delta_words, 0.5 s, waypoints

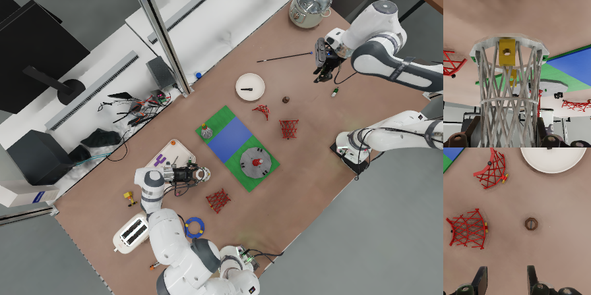R 469 833 472, -9 99 -9, 6 10 99, 42. L -114 1040 -11, 87 50 1, -2 1 100, 53. Camera 1181, 0 99 14, 100 0 0

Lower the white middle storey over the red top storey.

R right 0 tipaway 0 L right 167 up 133 away 36 ccw 20 close 40
